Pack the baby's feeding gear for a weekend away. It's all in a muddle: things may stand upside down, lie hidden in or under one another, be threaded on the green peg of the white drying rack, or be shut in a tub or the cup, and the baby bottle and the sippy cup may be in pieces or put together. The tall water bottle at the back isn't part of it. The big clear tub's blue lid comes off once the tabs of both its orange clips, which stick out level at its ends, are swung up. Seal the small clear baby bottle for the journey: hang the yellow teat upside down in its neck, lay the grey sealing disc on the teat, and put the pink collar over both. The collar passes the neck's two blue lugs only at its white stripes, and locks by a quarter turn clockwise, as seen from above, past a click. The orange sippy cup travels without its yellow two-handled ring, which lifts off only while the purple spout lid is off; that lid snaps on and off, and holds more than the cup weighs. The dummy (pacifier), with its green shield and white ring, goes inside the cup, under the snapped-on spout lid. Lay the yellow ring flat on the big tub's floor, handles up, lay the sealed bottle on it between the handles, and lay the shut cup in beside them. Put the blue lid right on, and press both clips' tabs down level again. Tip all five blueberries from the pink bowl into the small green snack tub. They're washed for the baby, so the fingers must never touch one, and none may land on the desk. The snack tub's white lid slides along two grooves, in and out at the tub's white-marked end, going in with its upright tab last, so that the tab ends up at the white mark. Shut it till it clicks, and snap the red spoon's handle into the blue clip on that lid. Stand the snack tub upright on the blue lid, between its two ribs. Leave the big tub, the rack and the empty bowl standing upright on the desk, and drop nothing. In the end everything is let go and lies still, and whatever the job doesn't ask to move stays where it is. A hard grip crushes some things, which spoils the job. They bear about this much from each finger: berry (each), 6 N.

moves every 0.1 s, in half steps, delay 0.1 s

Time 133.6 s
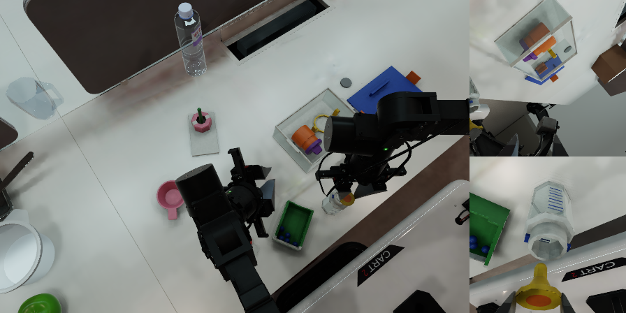C568 R563663292499596471600502503031 L522647301553558562471443577024

R508500510505504496490
R507500507505502496490
R508500506505502496490
R507500505
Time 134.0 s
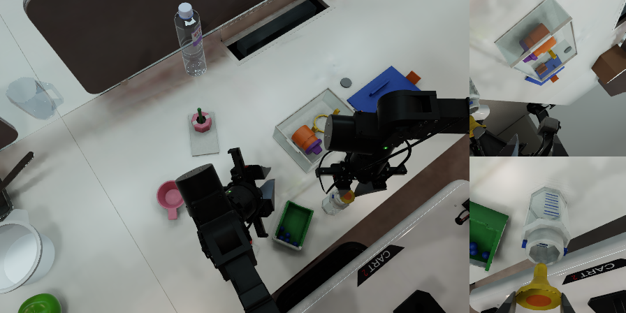C568 R563664293499596472600501500031 L521647301553558562472443577024

hold
hold
hold
hold
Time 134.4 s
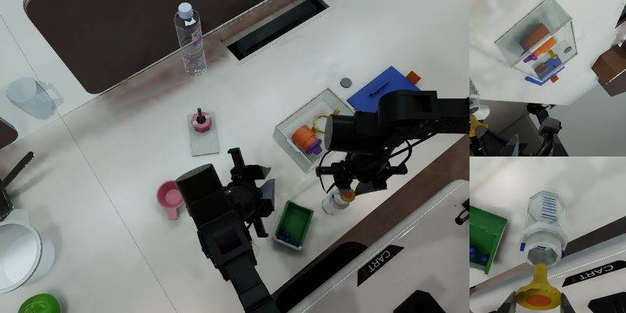C568 R563664294500596474600500500031 L521647301553558562472443577024

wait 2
R500522500
R499544502
R496542502
R492530504
R493516503
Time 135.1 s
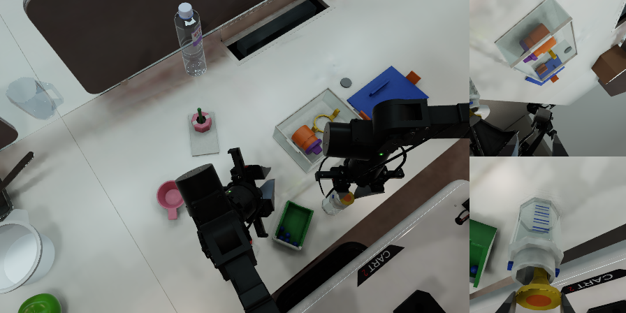C568 R564670294501596474600499500031 L521648301553558562472443577024

R496506502
hold
hold
hold
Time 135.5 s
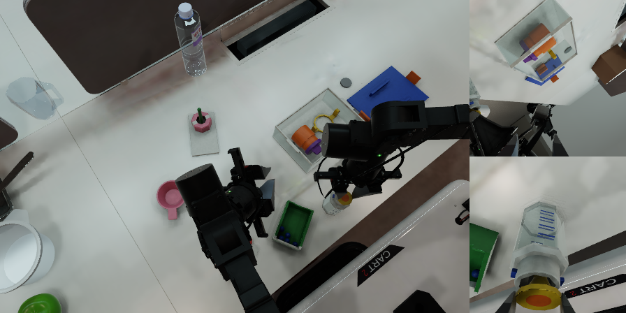C568 R564671294501597474600499500031 L521648301553558562472443577024

R497502500499498502514
R497502500499500502508
R499502502500500500505
hold
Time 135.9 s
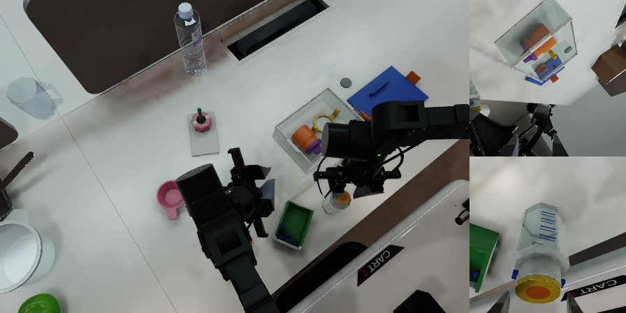C568 R564671294500597474600500500040 L521648301553558562472443577024

hold
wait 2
R503470520500504500500
R508440537501508498500
R521454578504520498500
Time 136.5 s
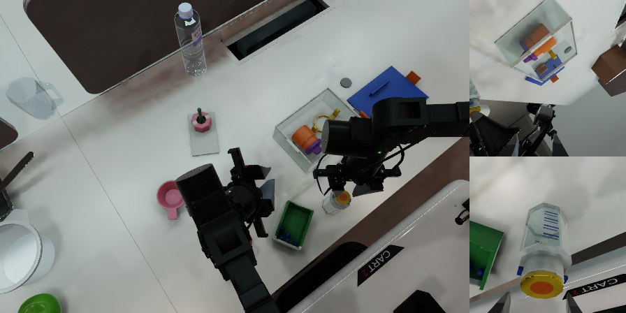C568 R563668296499597474600501498039 L521648301553558562472443577024

R533484606508528496500
R535502625511534495500
R534504626512534496500
R533504623511534495500
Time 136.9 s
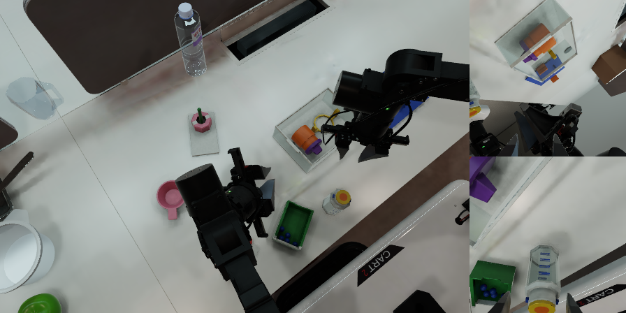C568 R568665317496598479598499478039 L521648301553558562472443577024

R530506624511534495500
R530512624511534495505
R533514621512534494505
R529516618512534494500
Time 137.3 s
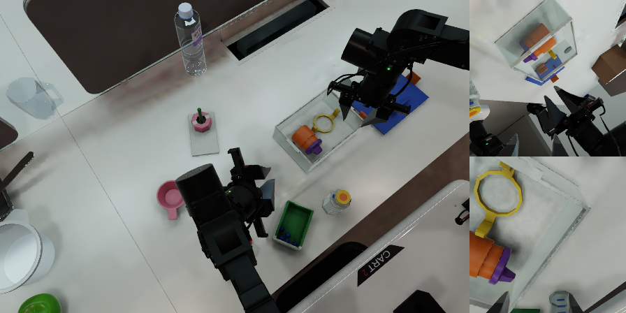C568 R574666341495599486590499457042 L521648301553558562472443577024

R529520616509534494500
R527528607509532494500
R526534602509532494500
R524538598509530494500
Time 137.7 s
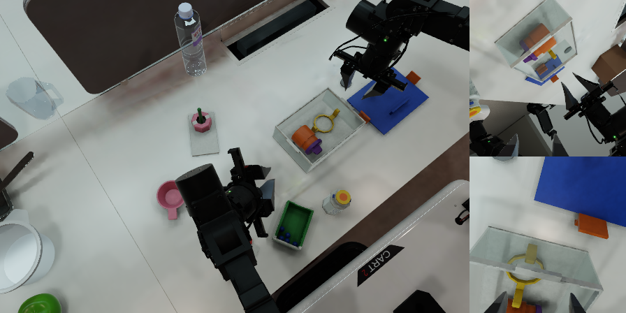C568 R579671362496600492579498438044 L521648301553558562472443577024

R522542594508530496500
R523546592508528496500
R522546591509528494500
R514528556506518495500
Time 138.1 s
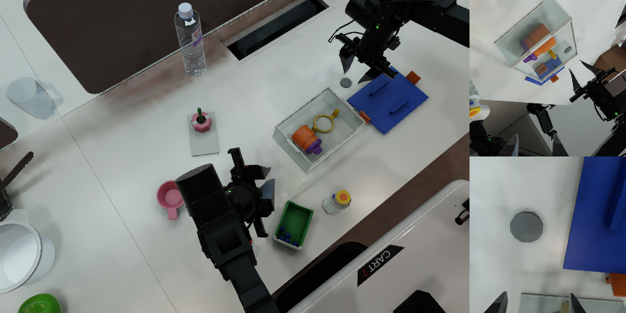C568 R584680380498600497566499425044 L521648301553558562472443577024

R505510521504508498500
R498496503
R497496500
R500496500
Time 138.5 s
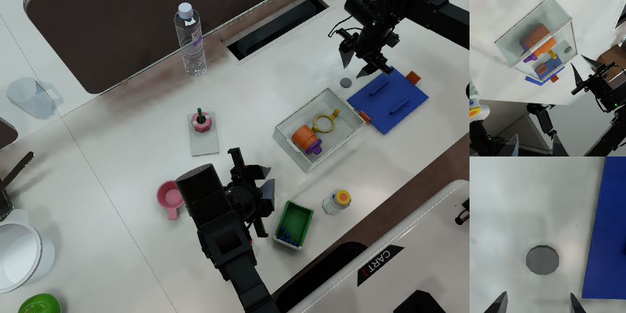C568 R585683385499600498561499421044 L521648301553558562472443577024

R500496500
R500496500
hold
hold
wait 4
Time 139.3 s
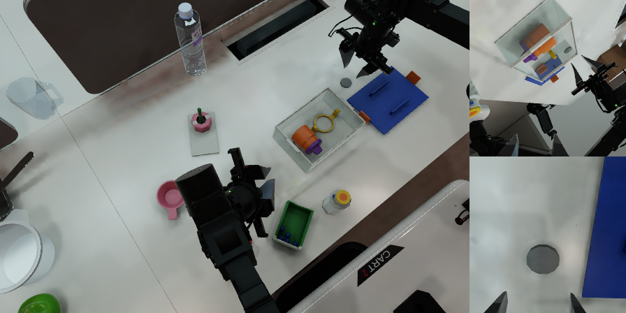C568 R585682385500600499561499421044 L521648301553558562472443577024

hold
R501524498
R501550498500496500500
R499556502
R495546504
R494536505
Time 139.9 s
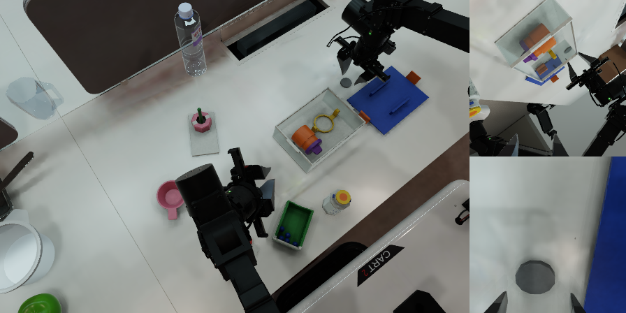C568 R586690385500600498562499421044 L521648301553558562472443577024

R497534505
R498526503
R500518500
R500510500
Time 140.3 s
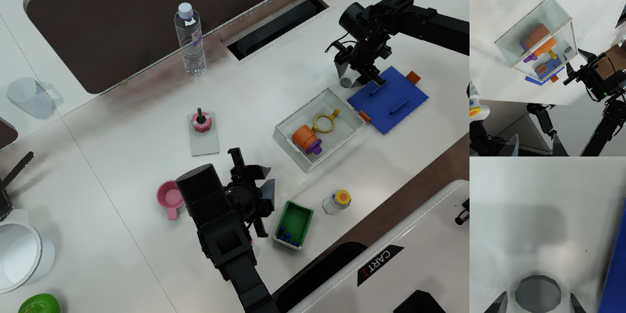C568 R585694385499600499562500422044 L521648301553558562472443577024

R500508500
R502508501
R500508500
R502508501
R502504501
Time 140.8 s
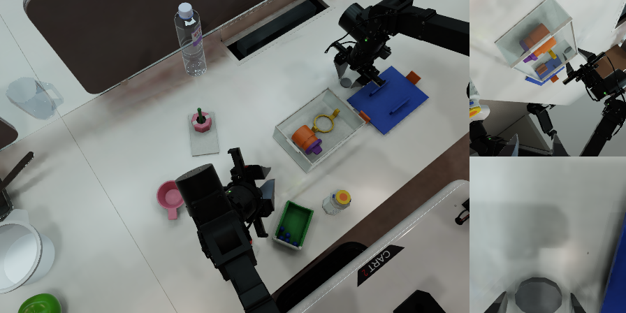C568 R585694385499600499562500422044 L521648301553558562472443577024

hold
hold
hold
R500500500500500500474
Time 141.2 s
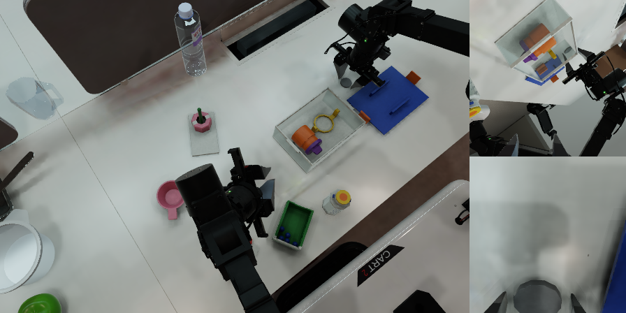C568 R585695385499600499563500422044 L521648301553558562472443577024

R500500500500500500474
R500500500500500500485
R500500500500500500488
R500500500500500500488
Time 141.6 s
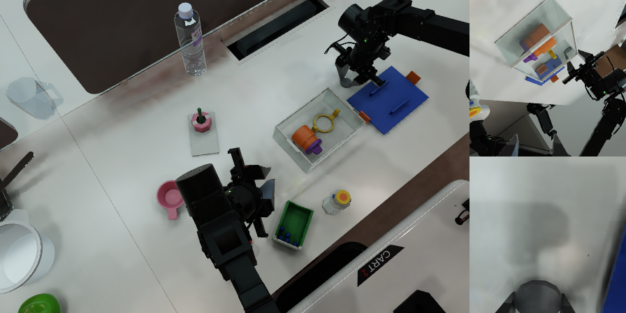C568 R585695385499600499563500422031 L521648301553558562472443577024

R500500500500500500488
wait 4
R499462494
R499424492500498500490
R492402460500488500490
R486398426498480499490
R478404406498474499490
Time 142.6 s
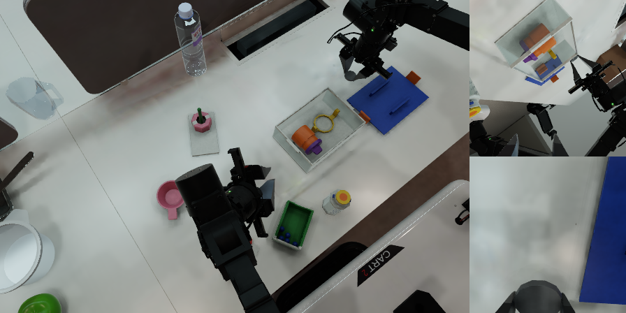C568 R584682382499600500566501425031 L521648301553558562472443577024

R480410403498474499490
R484422398498472499490
R483432392498470499490
R478450385498468499490
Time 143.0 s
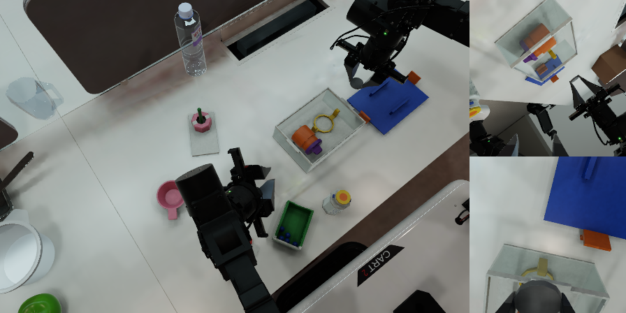C568 R579666363500600499578500438031 L521648301553558562472443577024

R476464381500468500490
R475482380500466500490
R473492378500466500490
R472500383502468501490
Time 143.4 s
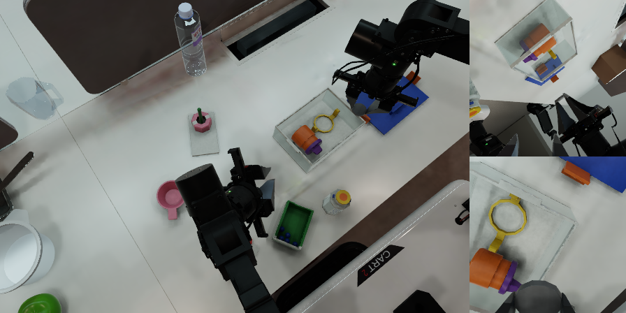C568 R574660340501600498591498458031 L521648301553558562472443577024

R472504387502470501490
R473510396500472503490
R474518398500474503490
R476524402500476503490
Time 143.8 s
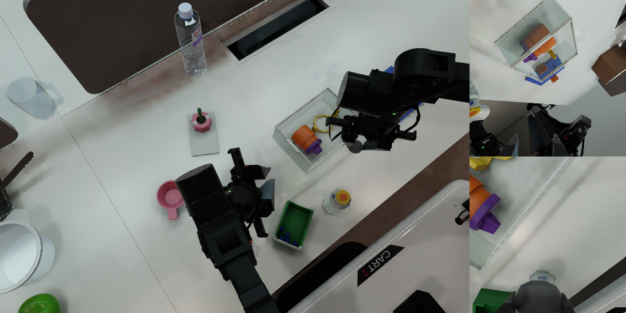C568 R569662318502600498598498479031 L521648301553558562472443577024

R476528405500476503490
R476530410500478503490
R474532411500478503490
R485524445500488500490
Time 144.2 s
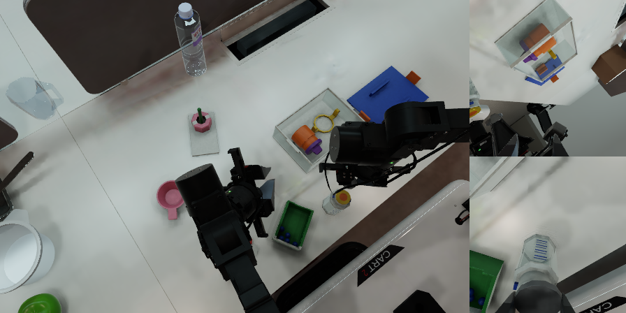C568 R565667299501600499600499496031 L521648301553558562472443577024

R494510481
hold
hold
hold
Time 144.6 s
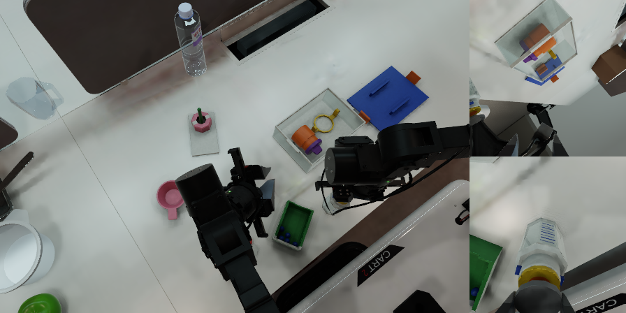C568 R564669294501600499600499500031 L521648301553558562472443577024

hold
hold
R500506500500504500490
R500510500499508502490
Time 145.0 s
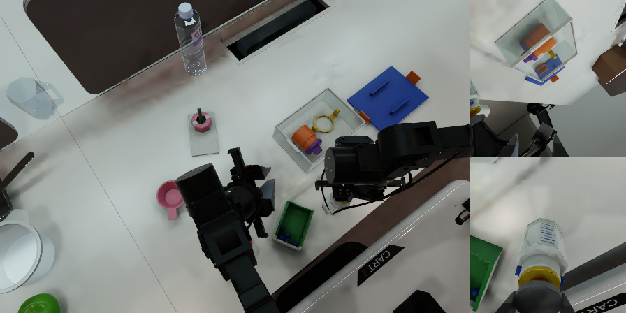C568 R564669294501600499600499499031 L521648301553558562472443577024

R500514500499508502490
R498514499
R498508499
hold
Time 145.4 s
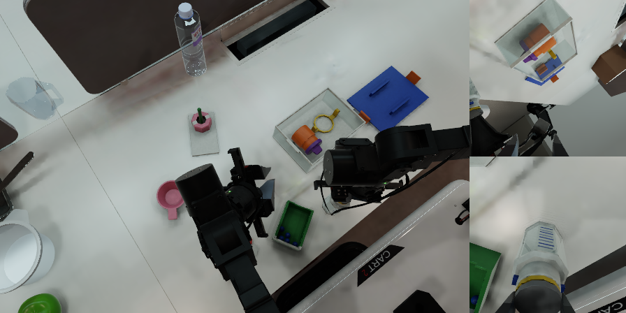C568 R564672295501600499600499496031 L521648301553558562472443577024

hold
hold
hold
R498498499499500502514
R498498499499500502508
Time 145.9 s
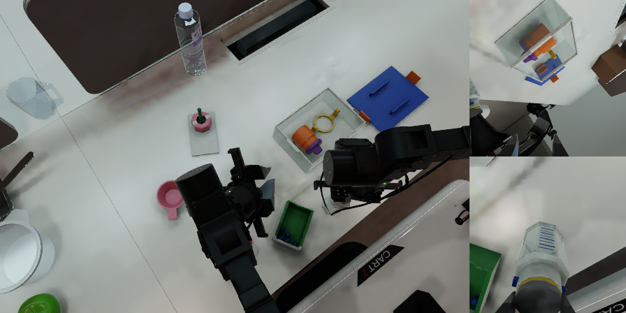C568 R564672295501600499600499495032 L521648301553558562472443577024

R501498498
hold
hold
hold
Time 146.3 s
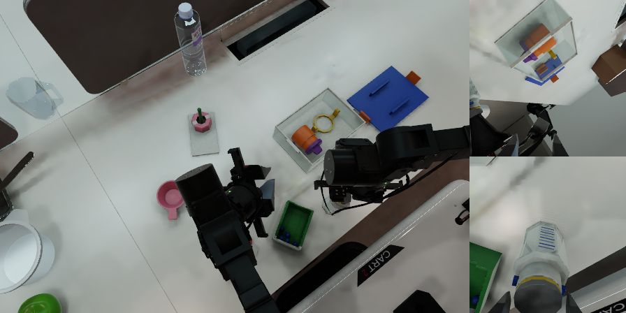C568 R564672294500600498600500495039 L521648301553558562472443577024

hold
R500466500 L478518528503508527509
R500434500 L456534555509516553509
R523428519499494502500 L443546570512522570513
R551444536500490500500 L439544572513524572509
R572472561502484504500 L438542574510526573514
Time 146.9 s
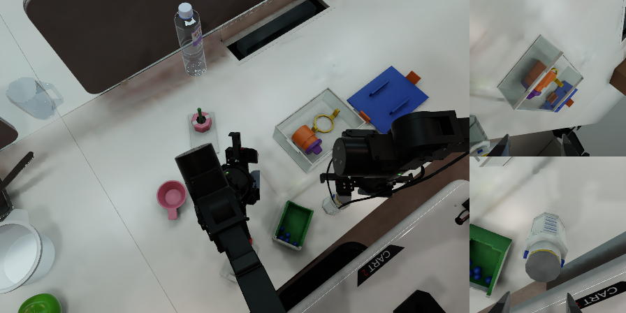C568 R565661296497600498600503497039 L514654310540569560498435576037

R583496573503478507500 L437542573507528573510
R582506577505476511500 L437540573503530573513
R576506576505474513500 L437540573503530573509
R573506573508476513500 L438540571501532572511
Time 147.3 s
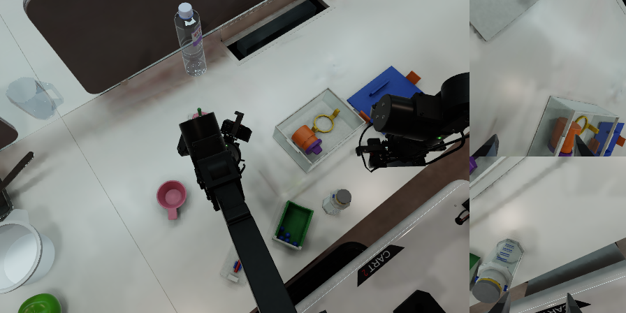C568 R582659310493600499600507506039 L503663324518580557539441571054

R569506568509476511500 L437538573498532572507
R566506566510476510500 L437536573495532573507
R563504564509476509500 L437536573494532571500
R534504539507482505500 L435534572489532571500
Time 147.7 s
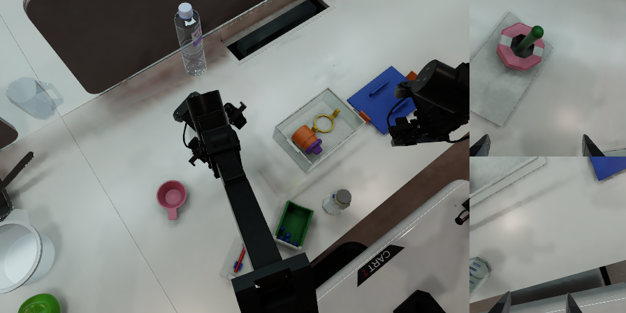C568 R597660323486599502597513518039 L493672338494584554573467559064

R510502514503490502500 L435534572488532572500
R496502502 L457516543494520547500
L480500518497508522500
L491486506503500507500
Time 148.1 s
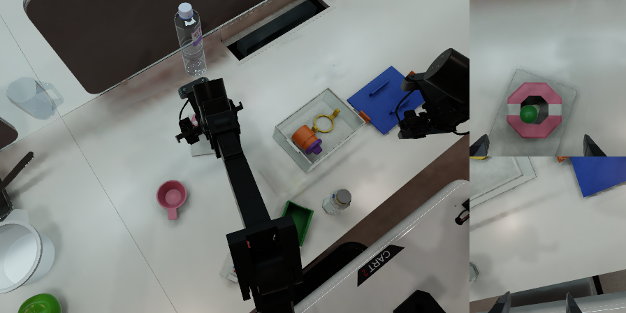C568 R600660326485599503596514523039 L484679348475582551589498546065

L492490501
L493494500
L493490503
L494492501
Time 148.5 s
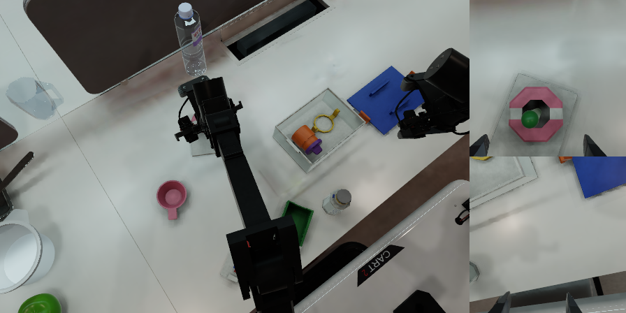C568 R600660326484599504596515523039 L484679349474582552589499546065

L496492502
L497494500
L500496500
hold
hold
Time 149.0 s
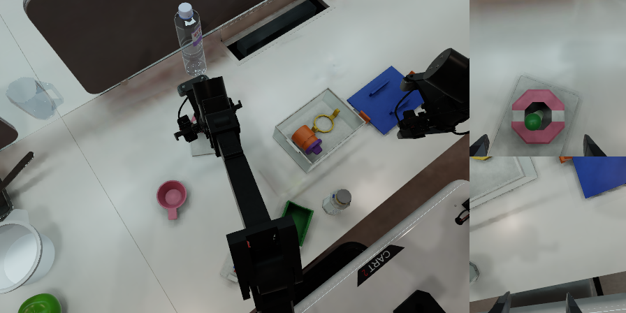C568 R600660326484599503596515524039 L483678349473581552589500546065

hold
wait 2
L495522507
L491546513499502502500
L491556516
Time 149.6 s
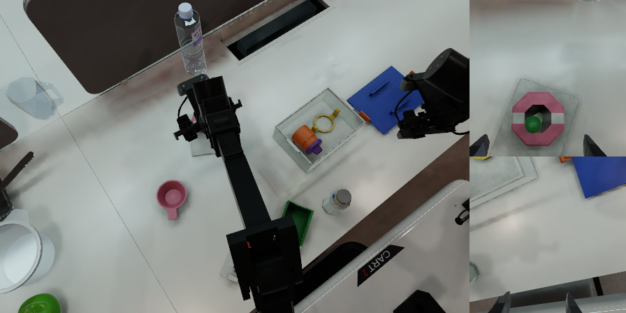C568 R600660326484599503596515524039 L483679350473580553589499546065

L494556513
L495542511
L494536513
L496522509
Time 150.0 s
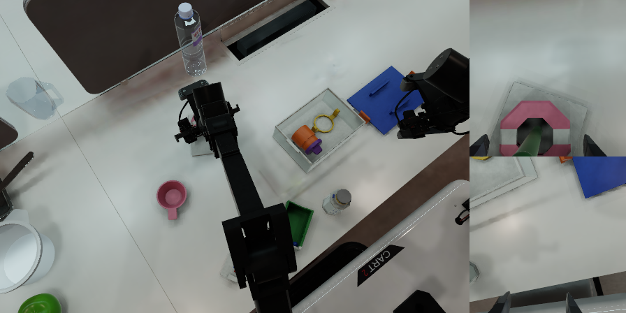C568 R600660326484599503596515524039 L482687352473581552589501546065

L499514504
L502508504
L502508501
L502508501
L502508501
L502508501
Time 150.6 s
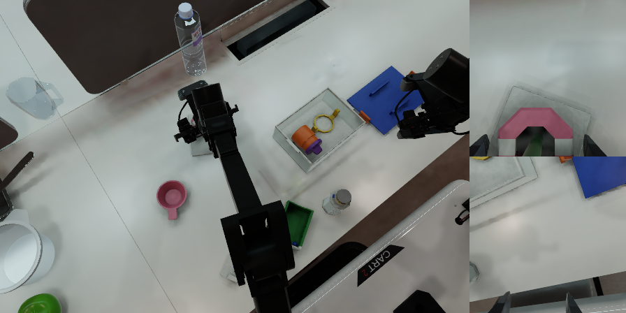C568 R600660326484599503596515524039 L481689352472581552589501546065

L502506501
hold
hold
hold
L501500498498500499470
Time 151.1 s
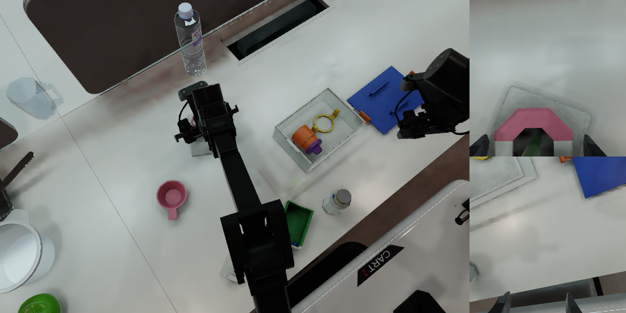C568 R600660326484599503596515524039 L481689353473581552589500545065

L501500498498500499470
L501502498498500499482
L501502498500500500487
L501502498500500500487
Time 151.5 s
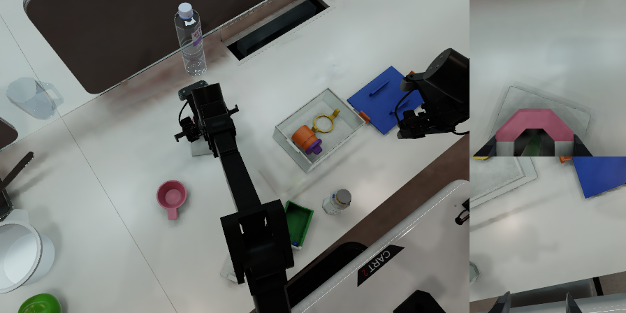C568 R600660326484599503596515524039 L482689353473581552589500545050

L501502498500500500487
R485508487502480518500 L500462497
R471516475504462537500 L501422496
R459516468506450551508 L501390498
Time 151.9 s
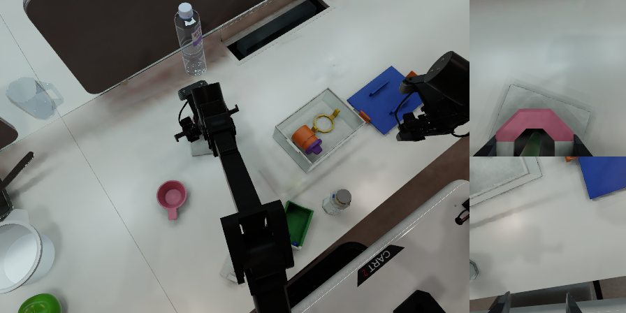C568 R599662325479598503593520530039 L482687352474582551589501545050

R453514469508446555508 L499376502
R453512469514446554508 L506386492
R453510469518446554500 L515394482498502499490
R452508471521448554506 L554426457498512499490
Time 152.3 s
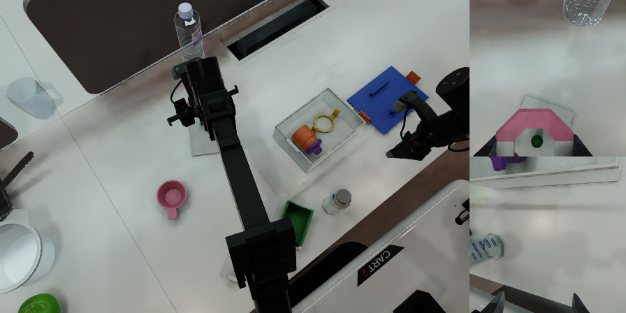C568 R593667318450586495569544558049 L481667353473581552589500545050

R452506471523448555505 L594456436500522500490
R455504471524450556506 L617480431502528501490
R455502471527450556500 L617484438506530502490
R455500471529450557505 L611486436509528501490
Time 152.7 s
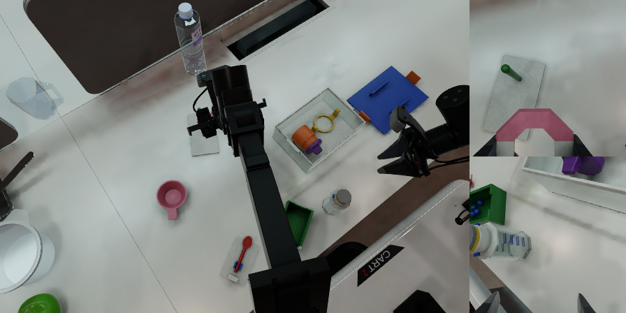C568 R586671312428568485532552579056 L499661339481583552594501533050

R456500472530450558500 L609488435509528501490
R459500468532452559500 L612488434509528501490
R459500468535454559500 L612490434507530500490
R460498470536456560500 L609490435506528499490
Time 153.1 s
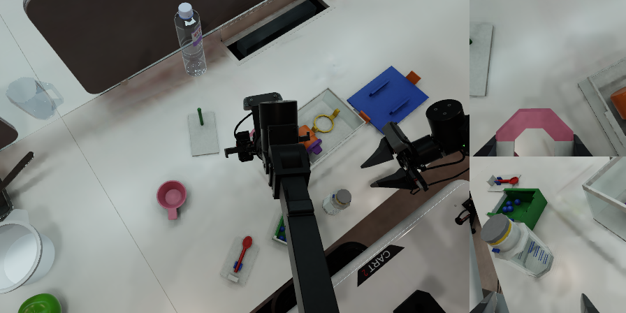C568 R579675307416546471492542590060 L521661324491583556599500515050

R463496469539456559500 L605492437504528501490
R464496468539458559500 L603494438504526501490
R467498467541458560500 L598496437504524501490
R479490478526472543500 L593494441504522501490
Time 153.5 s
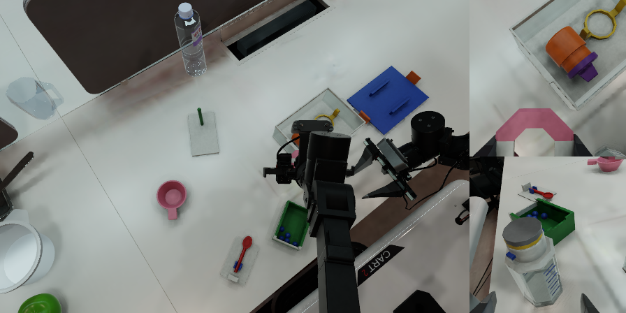C568 R573679301414526456459515590060 L541661310503582557600500495050

R491484489514486525500 L591494444504522501490
R498486496505496511500 L588496444504522501490
R501494496 L586496443503522500490
R501496496 L550496467503510500490
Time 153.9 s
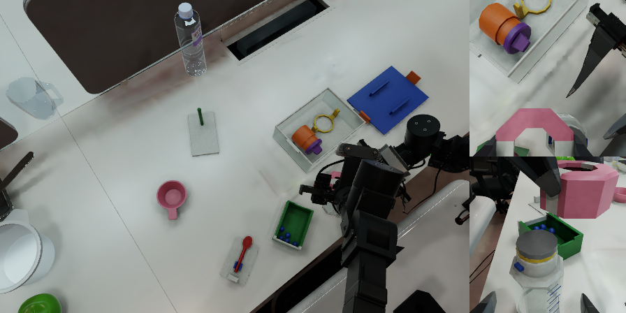C568 R571677300415518451450501587060 L560661298513582556597500477050

R500496497 L515496489
L496496502
L495496504
L495496504
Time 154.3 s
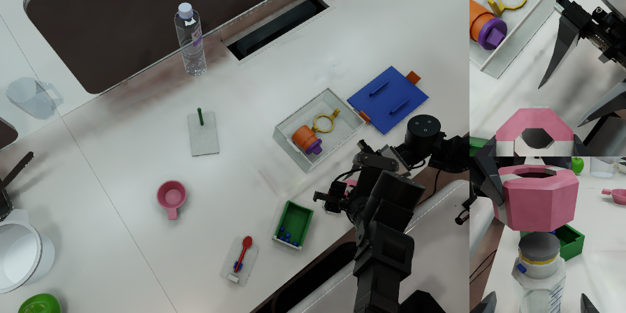C568 R571677299415518451450500586060 L564661295515582556597500474050

L498496503
L499496502
L498496503
hold
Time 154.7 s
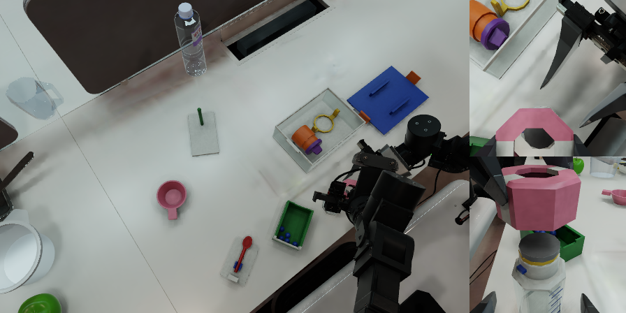C568 R571677299415517450450501586060 L564660295514582556597501475050

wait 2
R485516490 L503510502
R469532478502498501500 L502522504
R467534481 L500532503
R469524488 L502534501
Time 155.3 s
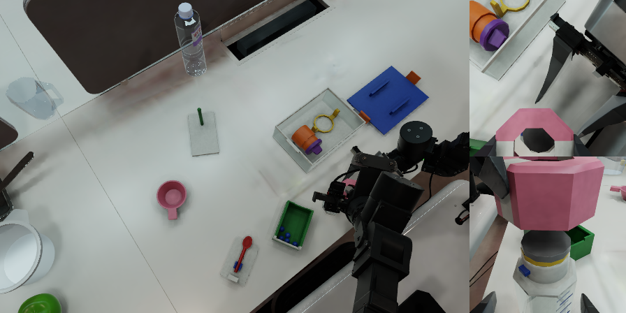C568 R568681296416518448447501585060 L564662295514581557597501475050

R475518494 L502522501
R477516494 L502510501
R486510500 L502504501
R493504503 L500506500
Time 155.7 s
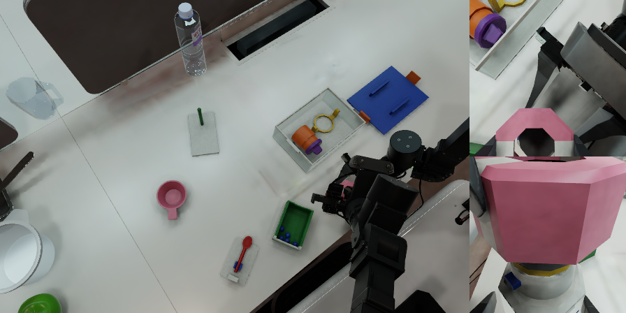C568 R564685293416517448448500585060 L564665296514581557597501475050

R498500506501504498473 L500506500
R499502504501504498473 L501504498
R500502503501502498485
R500502503500502500487
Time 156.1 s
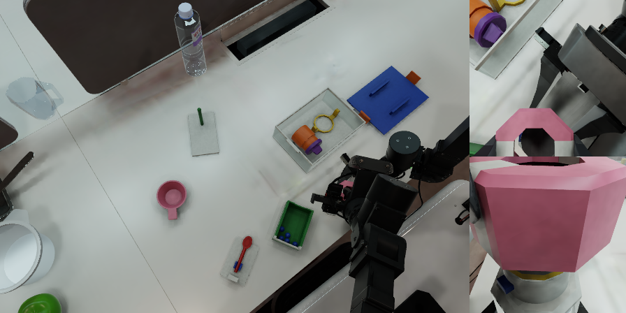C568 R563685294416517449448500586046 L564665296514581557597501475050

R500502503500502500487
R500500503500502500487
R499502502
hold
